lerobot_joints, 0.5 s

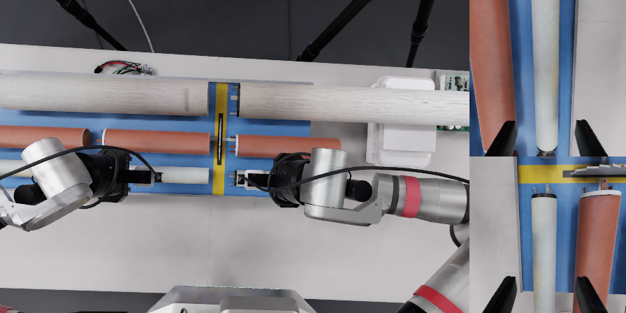R joints -79 -67 76 -129 105 -67 83, 249 -108 247, -3 18 -98, 100 1 -3, 59. L joints -53 92 -58 -129 -97 -57 -52, 243 260 245, -4 -19 -98, -100 -2 4, 59. Camera 309 23 1095, -1 -2 -100, 5 -100 2
{"right_j1.pos": -79.1, "right_j2.pos": -66.6, "right_j3.pos": 76.0, "right_j4.pos": -128.9, "right_j5.pos": 105.5, "right_j6.pos": -66.8, "right_j7.pos": 83.0, "right_grip.pos": 68, "left_j1.pos": -52.6, "left_j2.pos": 92.2, "left_j3.pos": -58.2, "left_j4.pos": -128.5, "left_j5.pos": -97.2, "left_j6.pos": -57.2, "left_j7.pos": -51.8, "left_grip.pos": 68}

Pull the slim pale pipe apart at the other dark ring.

{"right_j1.pos": -79.6, "right_j2.pos": -67.5, "right_j3.pos": 75.1, "right_j4.pos": -129.3, "right_j5.pos": 104.0, "right_j6.pos": -67.3, "right_j7.pos": 82.5, "right_grip.pos": 70, "left_j1.pos": -53.3, "left_j2.pos": 93.3, "left_j3.pos": -57.5, "left_j4.pos": -128.6, "left_j5.pos": -95.3, "left_j6.pos": -57.7, "left_j7.pos": -50.9, "left_grip.pos": 69}
